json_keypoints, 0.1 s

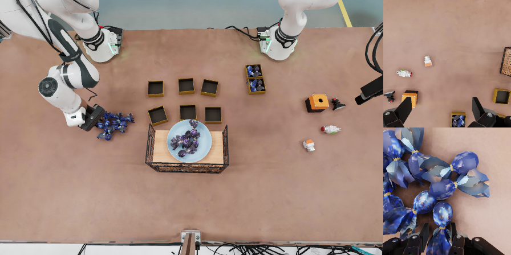R 452 -478 17, 0 2 -100, 86 -51 -1, 36. L 573 511 460, 4 -9 -100, 12 -99 9, 89. Camera 825 29 934, -35 -2 -94, 0 100 -2
{"right": {"points": [452.1, -480.5, 136.7, 427.9, -463.7, 17.1, 476.1, -492.0, 16.4]}, "left": {"points": [567.8, 521.1, 579.2, 579.5, 456.8, 464.7, 566.4, 564.8, 454.8]}}

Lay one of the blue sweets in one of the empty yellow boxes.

{"right": {"points": [456.4, -480.4, 135.0, 432.6, -466.0, 15.1, 480.4, -494.2, 15.0]}}
